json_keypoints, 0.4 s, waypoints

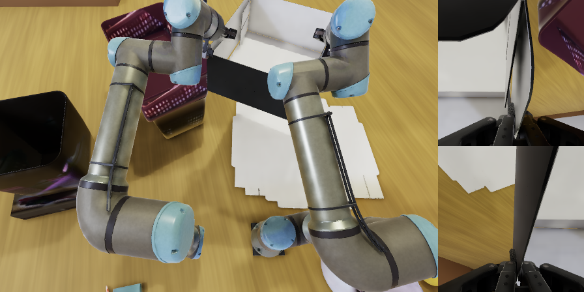R 532 -396 618, 67 -32 -67, 43 90 0, 3. L 581 -45 617, 68 -32 -66, 42 91 0, 4. Camera -110 -25 1092, 48 0 -88, 0 -100 0
{"right": {"points": [451.3, -357.5, 697.6, 527.1, -406.4, 617.6, 537.1, -385.2, 617.5]}, "left": {"points": [498.4, -6.7, 695.5, 585.5, -34.1, 616.7, 575.6, -55.5, 616.6]}}

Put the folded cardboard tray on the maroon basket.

{"right": {"points": [480.9, -200.9, 700.8, 553.9, -253.1, 620.6, 563.8, -235.4, 620.6]}, "left": {"points": [552.5, 147.1, 698.9, 636.2, 112.0, 619.7, 626.2, 94.4, 619.6]}}
